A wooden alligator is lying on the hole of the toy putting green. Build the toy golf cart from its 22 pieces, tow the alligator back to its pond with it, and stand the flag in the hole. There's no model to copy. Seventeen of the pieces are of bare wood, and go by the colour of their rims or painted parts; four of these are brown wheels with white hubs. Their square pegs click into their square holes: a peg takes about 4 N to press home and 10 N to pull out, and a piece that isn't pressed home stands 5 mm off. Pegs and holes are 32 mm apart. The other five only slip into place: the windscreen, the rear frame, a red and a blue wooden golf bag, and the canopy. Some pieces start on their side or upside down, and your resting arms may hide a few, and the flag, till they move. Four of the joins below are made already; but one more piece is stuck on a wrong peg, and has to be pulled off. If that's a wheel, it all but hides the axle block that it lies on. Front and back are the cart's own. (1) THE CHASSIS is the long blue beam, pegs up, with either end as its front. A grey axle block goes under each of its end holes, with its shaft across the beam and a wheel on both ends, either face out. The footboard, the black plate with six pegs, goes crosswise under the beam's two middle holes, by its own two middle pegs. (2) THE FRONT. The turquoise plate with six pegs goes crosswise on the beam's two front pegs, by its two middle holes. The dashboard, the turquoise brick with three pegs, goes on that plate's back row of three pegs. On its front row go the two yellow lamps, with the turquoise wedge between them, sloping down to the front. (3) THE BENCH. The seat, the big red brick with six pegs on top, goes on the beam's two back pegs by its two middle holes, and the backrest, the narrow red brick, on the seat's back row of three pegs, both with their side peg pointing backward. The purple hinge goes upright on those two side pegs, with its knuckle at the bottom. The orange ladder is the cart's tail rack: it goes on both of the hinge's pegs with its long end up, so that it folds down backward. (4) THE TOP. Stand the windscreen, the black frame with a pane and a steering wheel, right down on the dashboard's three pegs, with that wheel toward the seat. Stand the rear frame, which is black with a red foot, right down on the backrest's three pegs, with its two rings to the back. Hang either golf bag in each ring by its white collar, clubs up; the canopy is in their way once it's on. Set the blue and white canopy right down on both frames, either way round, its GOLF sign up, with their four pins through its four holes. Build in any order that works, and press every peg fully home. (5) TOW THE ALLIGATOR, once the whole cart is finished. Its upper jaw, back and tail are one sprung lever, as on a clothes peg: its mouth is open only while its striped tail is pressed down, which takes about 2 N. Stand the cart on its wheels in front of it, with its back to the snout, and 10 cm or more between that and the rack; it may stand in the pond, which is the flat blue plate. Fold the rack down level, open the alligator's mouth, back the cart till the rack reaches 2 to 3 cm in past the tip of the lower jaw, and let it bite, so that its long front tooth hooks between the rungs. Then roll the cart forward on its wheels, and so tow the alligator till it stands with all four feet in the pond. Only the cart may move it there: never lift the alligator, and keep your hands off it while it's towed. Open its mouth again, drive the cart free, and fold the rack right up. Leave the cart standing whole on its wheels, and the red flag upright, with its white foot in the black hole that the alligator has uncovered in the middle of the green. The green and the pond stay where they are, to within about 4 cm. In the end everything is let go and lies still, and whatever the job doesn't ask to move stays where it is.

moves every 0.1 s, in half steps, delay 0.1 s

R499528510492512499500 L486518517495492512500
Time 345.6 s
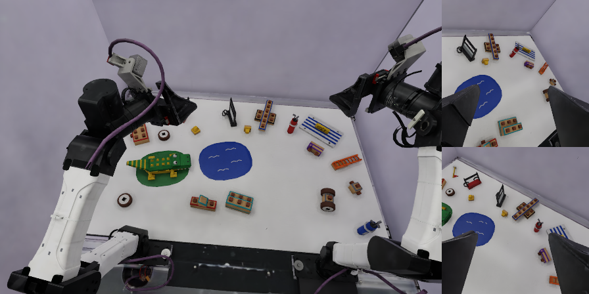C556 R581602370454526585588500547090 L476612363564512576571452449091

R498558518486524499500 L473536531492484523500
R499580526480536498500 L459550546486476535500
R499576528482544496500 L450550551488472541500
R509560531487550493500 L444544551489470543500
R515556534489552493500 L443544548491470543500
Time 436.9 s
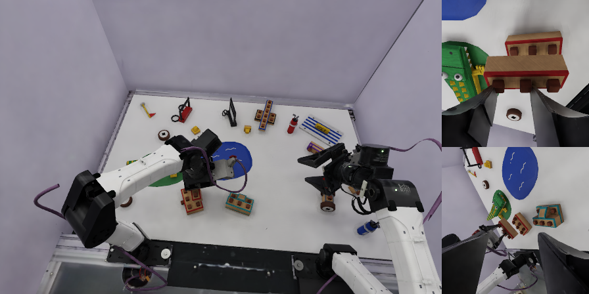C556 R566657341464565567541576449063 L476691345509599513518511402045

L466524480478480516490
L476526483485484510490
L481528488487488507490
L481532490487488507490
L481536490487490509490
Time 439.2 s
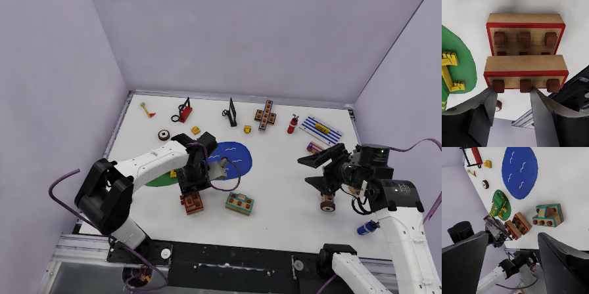C556 R565657341464565567541576449063 L470699341499600500531500405045

L498504502498506500490
L500500502500506500490
hold
L500500502500506500490
L500500502500506500490
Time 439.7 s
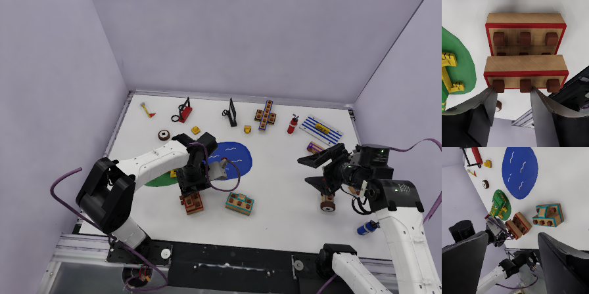C556 R565657341463565567541576449063 L470699341499600499530499405045

L500504502498506502490
L500508500
L498512500496502504490
L498510498496502504490
L498510498
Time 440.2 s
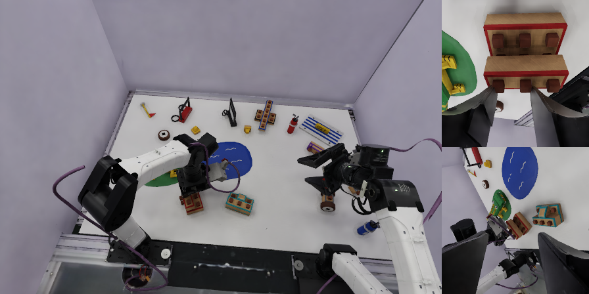C556 R565657341463565567541576449063 L470701342498600497528498404045

L498508498496500504490
L498506498
L498502498
hold
hold
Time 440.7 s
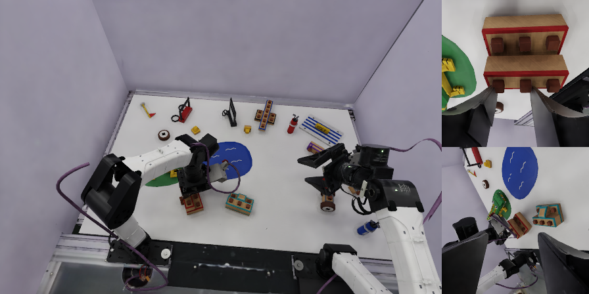C556 R565657341463565567541576449063 L470702342497600496528497404045

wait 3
L500504498502500498490
L500510498507500495490
L500520498506500497490
L500528496
L500538496500500500490
L500548496
L500546496
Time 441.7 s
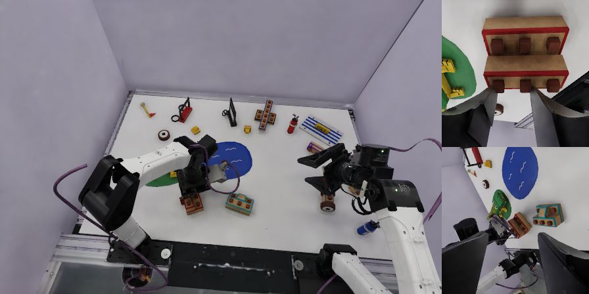C556 R565657341463565567541576449063 L470703341498600498528498404046

L500542496
L500500500
L500500500
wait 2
R490514523505500488475 L500502500500500500522
R479530548512500479475 L500502500500500500522
R477536562517500474482 L500502500500500500522
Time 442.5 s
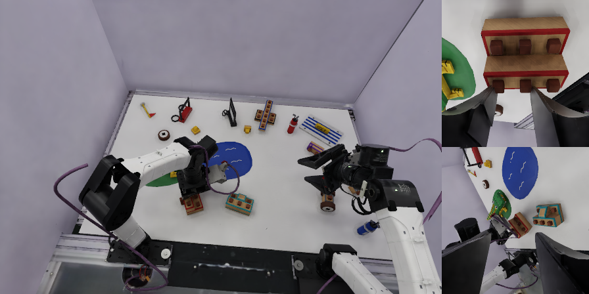C556 R563657342463565567544575451039 L470703341498600497528498404064

R484550579519506468500
R491558590522510464500
R493552586524512466500
R491548590528510465500 L506474505
R492546592530510463500 L510450505
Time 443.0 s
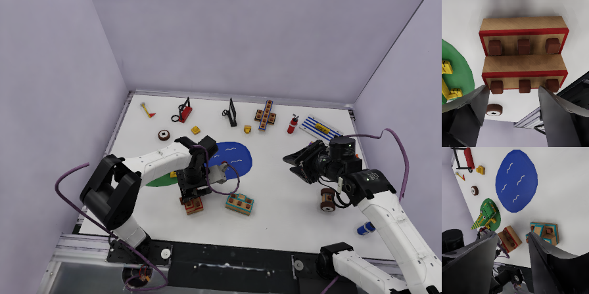C556 R557666353472564571557571459039 L470704341498600497528498404066

R493544586528508463500 L512436505
R491548588530508461500 L505426509511494493500
R491548588532508459500 L489428505515488490500
R491542582530506461500 L482434502517486490500
R489544581530506459500 L475432507524480484500
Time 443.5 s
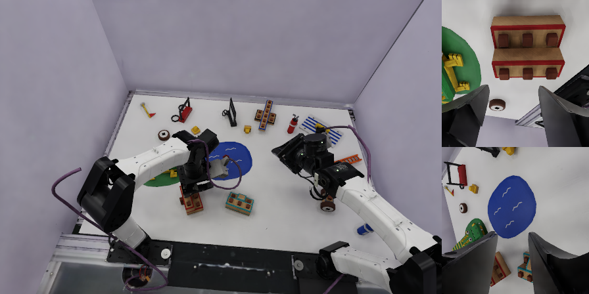C556 R552675367484559579570563467039 L471695343502600502530501404067

R489540583532506459500 L473438511528478483500
R490538575530506461500 L473446511528478485500
R490542575530506459500 L471450511528476485500
R490540577532506459500 L472454515530476483500
R491534571530506461500 L474458517528476485500
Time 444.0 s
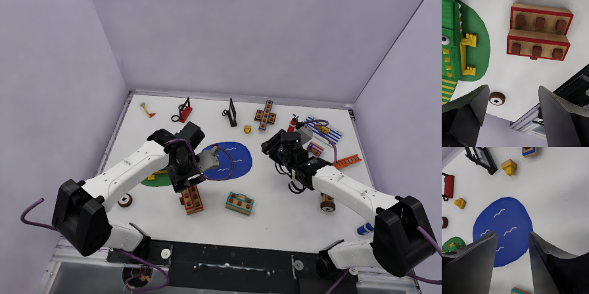C556 R547684381494551586582551475039 L465685344510598516540511409067

R488532573530504461500 L474454519532476483500
R486522577534506459500 L478452522534476481500
R486510577534504463500 L478456522532476481500
R480508580536504464500 L477452524534476479500
R479504582538504464500 L477450528534474479500
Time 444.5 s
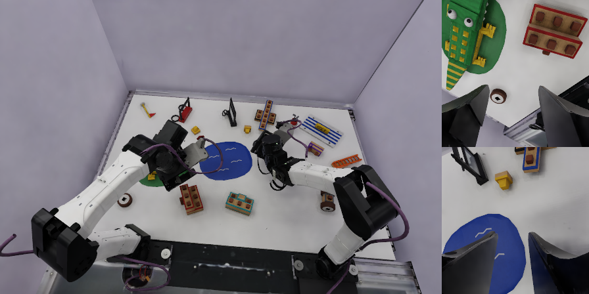C556 R543696393502542591592534482039 L460678345517593533553520417067

R482502577536506466500 L481454526532476481500
R480508574534506463500 L479452526534476479500
R483506569534506465500 L481452526534476479500
R483502567534506467500 L479452526532478479500
R491496543527506475500 L490460523526482485500
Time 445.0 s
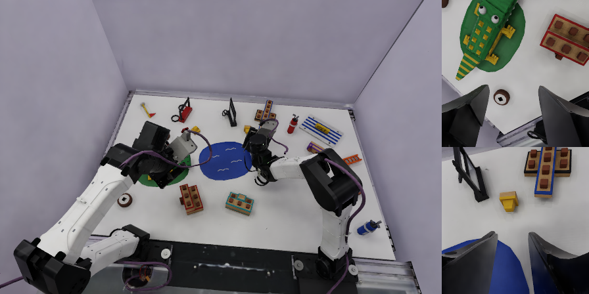C556 R537703407507527596598518488039 L454671347520585550565527429067

R494492536522506478500 L494464523524486484500
R495488530520506480500 L498470520520488486500
R493492531520506482500 L496470520522488486500
R494504523516506484500 L498466520522488486500
R496508516512506485500 L500470518520490486500
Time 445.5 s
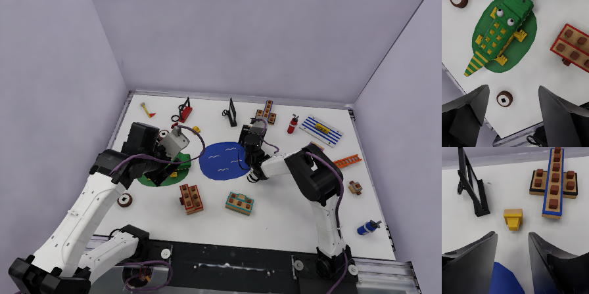C556 R535704414509517598599509489039 L452668349520580557570529435067

R497504514511506487500 L500472518517490488500
R497500512511506487500 L500472518517490488500
R497500512511506489500 L500472516517492488500
R497504510509504489500 L500472516517492488500
R499504506507504491500 L502474516517492488500
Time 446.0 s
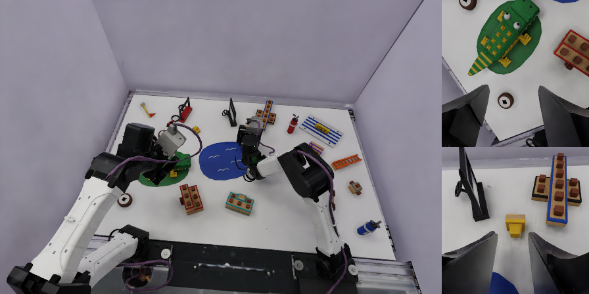C556 R534706417510513599599504489039 L450666349520577561573530439067

R500502500507504493500 L505478515515494490500
R502498498505506494500 L507480515513496489500
R502498496504506496500 L507480515511496491500
R502500496504506496500 L507480515511496491500
R503502494504506496500 L507482511511498493500
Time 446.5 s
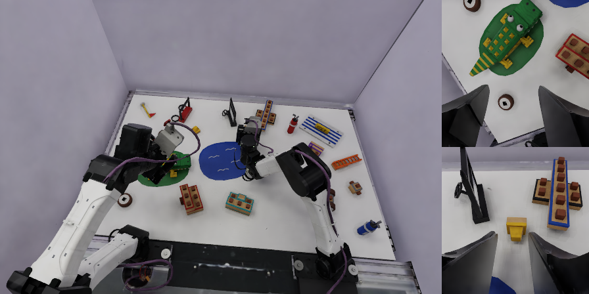C556 R534705418510511599599502489038 L450666350520575563574530440067

R501502494 L505486509509498495500
R502502496 L504492504
hold
R504500500
L500504498
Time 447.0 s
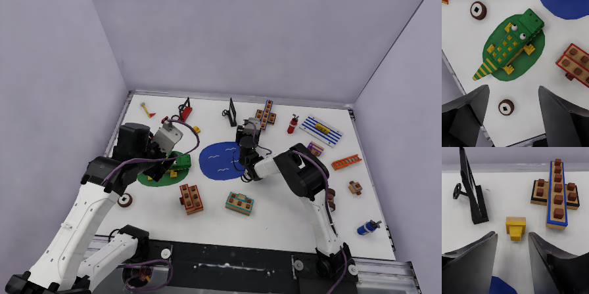C556 R534705418513509599599501487038 L451663352522571567576530443067

R502504500 L498504498
R502506498 L498504498
R500504500 L498504498
R500504500
R500504500
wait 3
R501516508
R503526514
R502532518
R500520518
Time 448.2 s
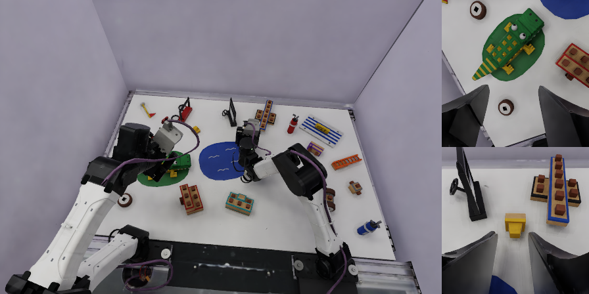C556 R534710418513511598599499487038 L451663351522571567576530443067

R498506520
R500496520506500505500
R500494522506500505500
R500500520
R500502518
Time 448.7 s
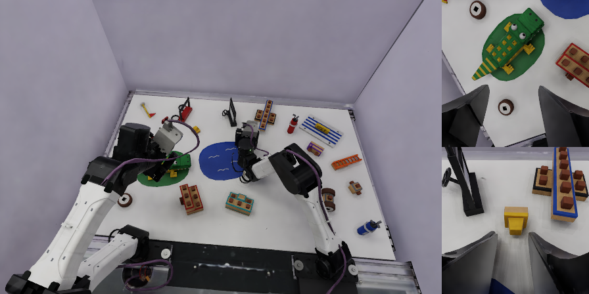C556 R534714420514511598599499486038 L451664351522571567576530443067

R500504518
R499500514
R499492512504498504500
R497486510506498505500
R497484510506498505500
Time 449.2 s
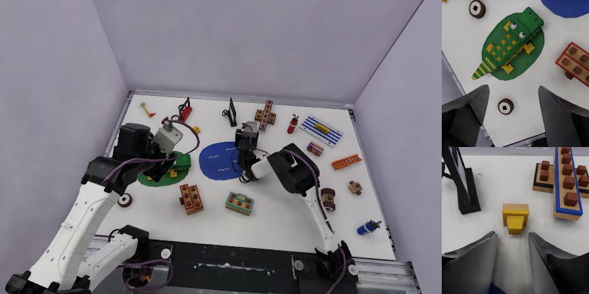C556 R534716421514512598599498486038 L451664351522571567576530443067

R497484510506498505500
R497486510506498505500
R499488510
R499492506
R500496502
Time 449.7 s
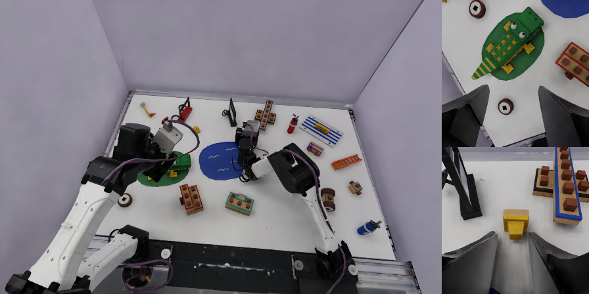C556 R534714422514510599599500486038 L451664351522571567576530443067

hold
hold
hold
R500502502498500500462
R500502504498500500462
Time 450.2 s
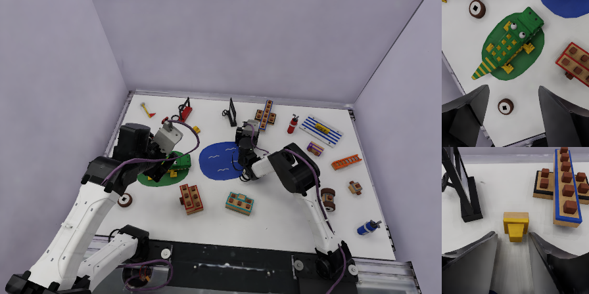C556 R534714422514509599599501486024 L451664351522571567576530443067

R500502504498500500476
R502504502498500498484
R503482492494500499484
R504456482488500501484
R503454456474502503490
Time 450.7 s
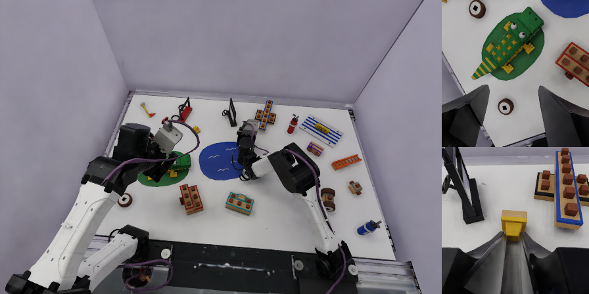C556 R534714423513511599599500487016 L451664351522571567576530443067

R501448432463502508490
R499452413457504512490
R498474399448506513490
R496500387441504510490
R501518379437504507490
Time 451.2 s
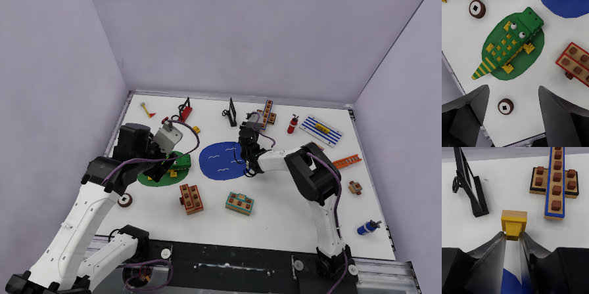C556 R533703413513531594599506485016 L451664351522571567576530443067

R507522374435504507490
R511518374435506507490
R509506374437506507490
R505494378439506510490
R503482378443506510490
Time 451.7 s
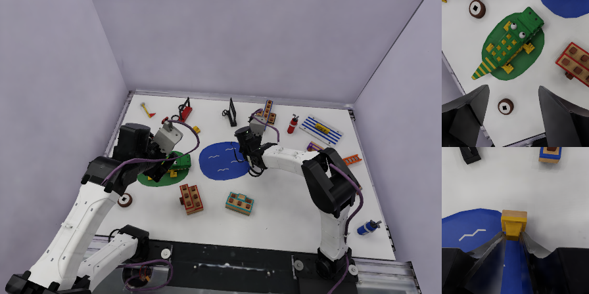C556 R533706395512563577598505481016 L451664351522571567576530443067

R503480376443506510490
R505478374443506510490
R505478372441506510490
R505476372441506510490
R506474370441504508490
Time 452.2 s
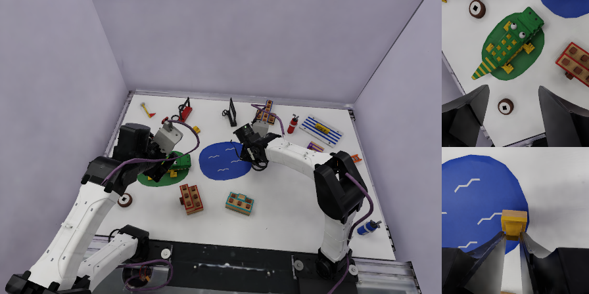C556 R532704378508585553597507476016 L451664351522572567576530443067

R506472368443504508490
R506470366443504508490
R508468366443504510490
R508466370443504510490
R507468396457504506490
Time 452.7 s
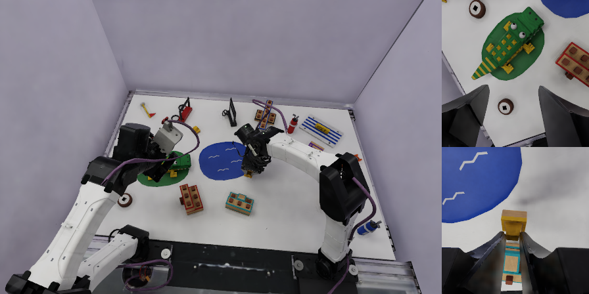C556 R531703360501597523596505472016 L451664351522572567576530443067

R508466406461504504490
R509466414465504504490
R509466418467502505490
R510468427472502503490
R511476437476502501490
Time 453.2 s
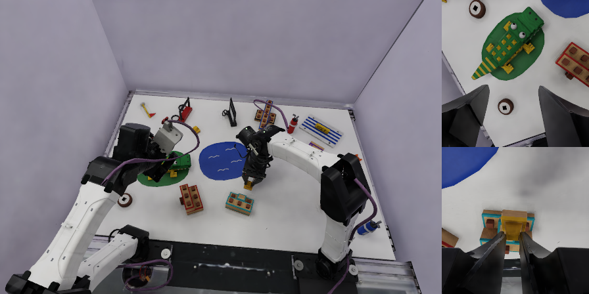C556 R530702349497600505595504469016 L451664351522572567576530443067

R512482445480502500490
R513488451482502498490
R515492451484502498490
R517498452484500496490
R520502448482500496490
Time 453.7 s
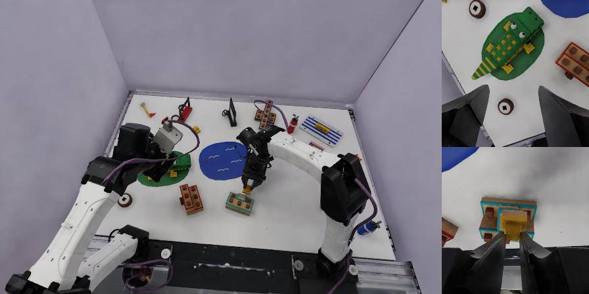C556 R529701346494600499595506468016 L451664351522572567576530443067

R519502452485500494490
R518498458486500495490
R518496462488500495490
R520494464490500495490
R520496464491500493490
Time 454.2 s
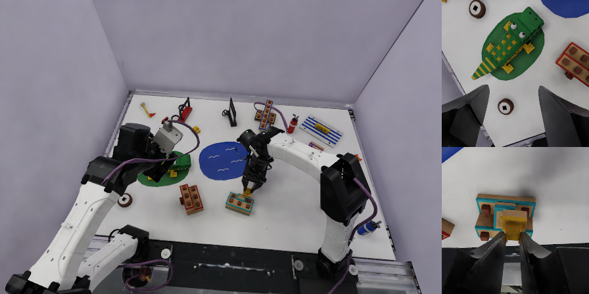C556 R529702344493600496595505468016 L451664351522572567576530443067

R520494466491500493490
R519492468491500493490
R517492472493500493490
R513490475494500495490
R508492483
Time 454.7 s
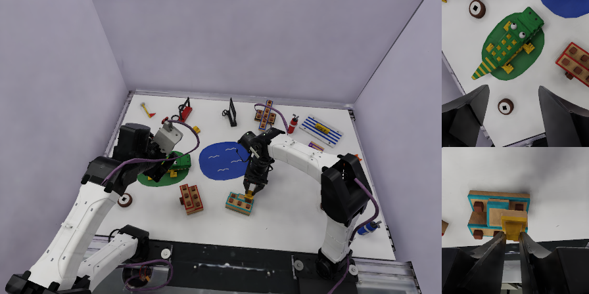C556 R531702341495600493595503468016 L451664351522572567576530443067

R503496490
hold
hold
R500504502
R500504502
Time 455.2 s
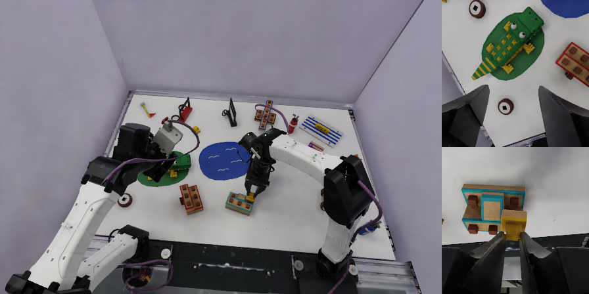C556 R532701339496600492595501468016 L451664351522572567576530443067

R500504502
R500504502
R500504502
R500504502
R498502504
R498502502
R502510504500502500490
R504516504500504500490
R504518502
R500520504
R493518507
R491520507502500502490
R489522505
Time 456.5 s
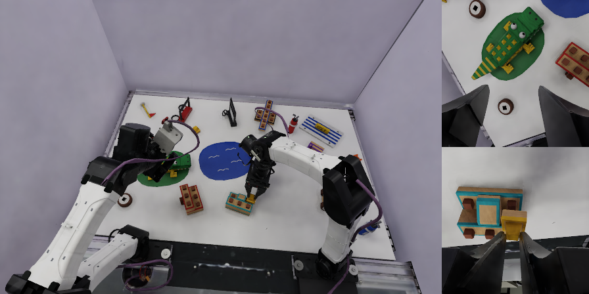C556 R532704339496600492594501467016 L451664351522572567576530443067

R492520503
R494516503
R494514503
R496512504
R496512502
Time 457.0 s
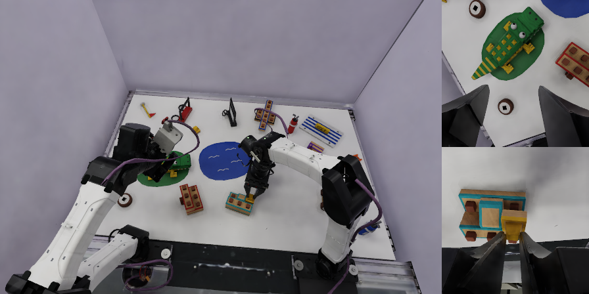C556 R531705339495600493595502467016 L451664351522572567576530443067

R496512502
R496510502
R496506502
hold
hold
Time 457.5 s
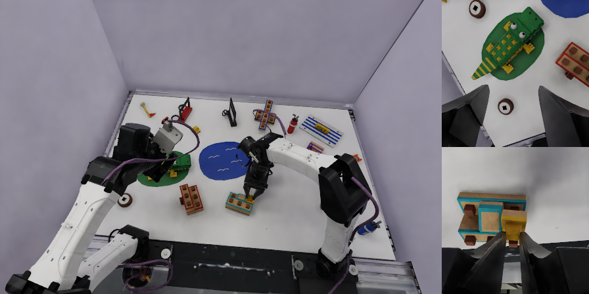C556 R531706339496600491595501468016 L451664351522572567576530443067

hold
R498500500
R500502498
R500500498
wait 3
R502504496500498498490
R502508496
R502510496498498498490
R504510498
R504510498496500498490
R504512498496500496490
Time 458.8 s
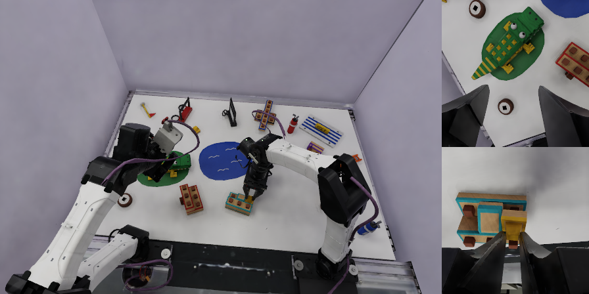C556 R531707339496600491595501468016 L451664351522572567576530443067

R504512498
R504508498
R504506498
R504506498
R504506498
R504506498
R504506498
R504506498
R504506498
R504506498
R504504498
R504504498
R504504498
R504504498
R502504498
R504504498
R502502498
R502502498
R504502498
R504508498502500500490
R502514500504500502490
R506522501
R510528499504500498490
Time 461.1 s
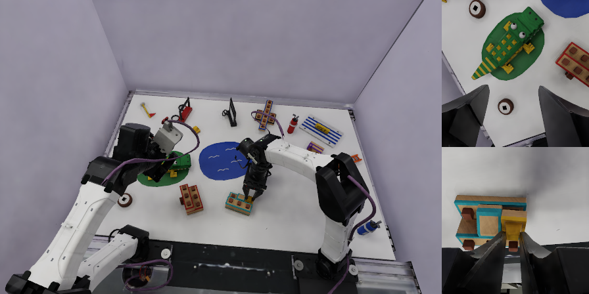C556 R531709339496599490595501467016 L451664351522572567576530443067

R510530501
R514534501503498494490
R514536501503498494490
R514536501503498494490
R514536499503498494490
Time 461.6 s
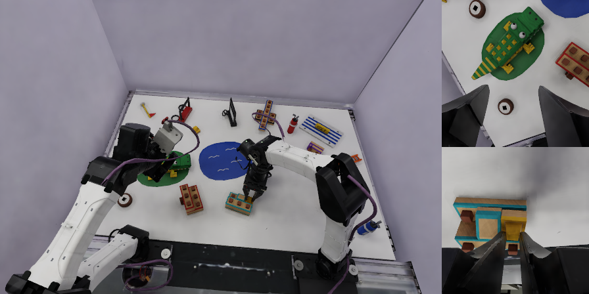C556 R531710339495599491594501467016 L451664351522572567576530443067

R514536501503498492490
R510526499502498496490
R506518499
R504508498502498500490
R500500498
R500504498
R500508498
R500508500
R500508498
R500508498
R500508498
R500508498
R500508498
R500508498
R500508498
R500508498
R500508498
R500508498
R500508498
R500508498
R504510500
R506514501502498498490
R508522503503498494490
R512532503503498492490
R516538504503498490490
R518544504503498488490
R518546504503498488490
R518546504503498488490
R518546504503498488490
R518546504503498488490
R512534503503498492490
R508522503502498496490
R504510500502498498490
R498500500502498502490
R498504500
R500506500
R498506500
R500506500
R500506500
R500506500
R500506500
R500506500
R498506500
R498506500
R498506500
R500506500
R500506500
R498506500
R498506500
R500504500502498502514
R498502500502498502509
R500494502502498502508
R499480506
R497466510506498505500
R499458512506498505500
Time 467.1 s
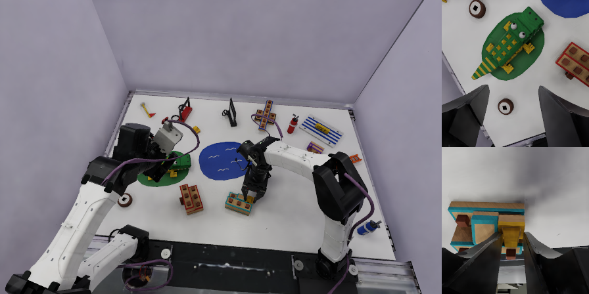C556 R531711338496599489594500467025 L451664351522572567576530443067

R499458512506498505500
R497462512508498505500
R499468510508498505500
R499470510508498505500
R499470512508498505500
